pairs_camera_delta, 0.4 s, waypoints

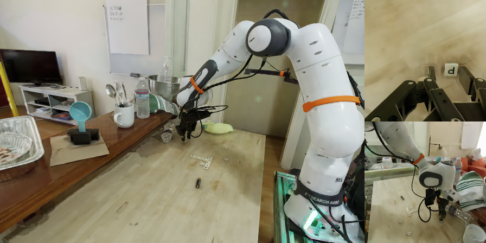R 21 92 1085, -3 91 42, -76 25 -60, 39. Camera 525, 4 -92 -39

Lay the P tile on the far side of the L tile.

position x=-5 y=-1 z=-4 rotation rx=-2.4 ry=-0.2 rz=+0.2 grip=-1
